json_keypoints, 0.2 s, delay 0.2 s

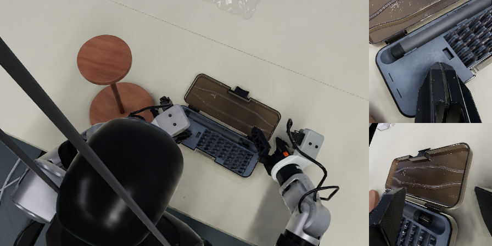R 319 -127 38, 67 62 -42, 25 -71 -65, 70. L 254 26 27, 61 -48 -63, -62 -78 1, 0. Camera -39 -109 940, 32 15 -93, 44 -90 0
{"right": {"points": [239.2, -200.6, 88.2, 308.1, -94.5, 67.4, 330.4, -158.9, 8.3]}, "left": {"points": [181.1, 84.4, 103.1, 247.6, 18.6, 27.3, 259.9, 34.3, 27.2]}}

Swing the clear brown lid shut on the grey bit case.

{"right": {"points": [242.9, -199.2, 80.2, 312.5, -94.2, 57.5, 334.3, -158.8, 0.2]}, "left": {"points": [174.1, 89.1, 88.4, 240.3, 24.0, 11.6, 252.7, 39.7, 11.6]}}
